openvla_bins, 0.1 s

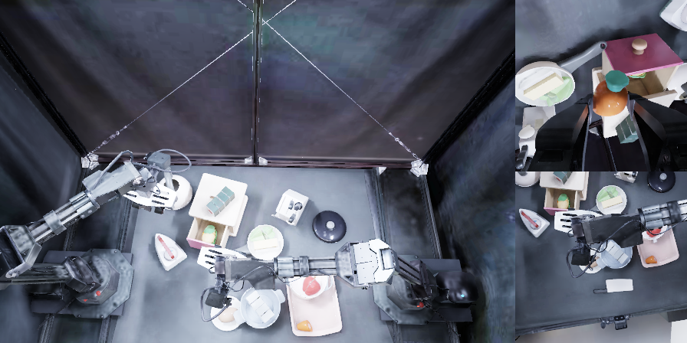R -88 236 1094, -14 8 99, -94 -33 -11, 32. L -284 105 1083, 2 42 91, -96 -24 13, 28. Camera 1242, 2 -45 -89

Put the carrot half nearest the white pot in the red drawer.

122 124 132 129 124 126 0 128 128 128 128 128 128 105
